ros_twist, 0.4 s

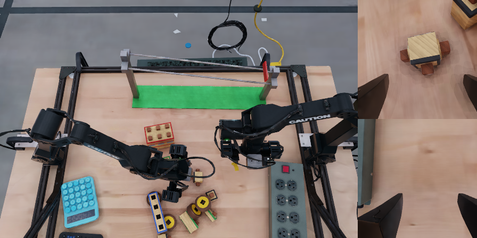R -38 -203 90, -25 0 -97, 3 100 0, 56. L -72 -10 37, 7 -57 -82, -97 16 -19, 76. Camera -304 2 1023, 41 1 -91, 0 -100 -1

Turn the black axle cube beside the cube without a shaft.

right_twist: {linear: {x: 0.000, y: 0.000, z: 0.000}, angular: {x: 0.00, y: 0.00, z: 0.00}}
right_gripper: {position: 0.056}
left_twist: {linear: {x: -0.002, y: -0.006, z: 0.015}, angular: {x: -0.38, y: 0.43, z: 0.27}}
left_gripper: {position: 0.076}
